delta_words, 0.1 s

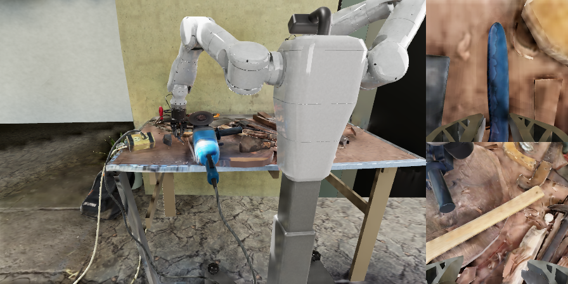R 294 96 1112, -60 79 13, 11 -8 99, 49. L -181 375 1156, -7 99 16, 94 1 34, 17. Camera 402, 0 33 94, 100 0 0

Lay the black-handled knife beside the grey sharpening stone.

R right 0 open 1 L right 3 down 10 away 3 tipaway 0 close 17
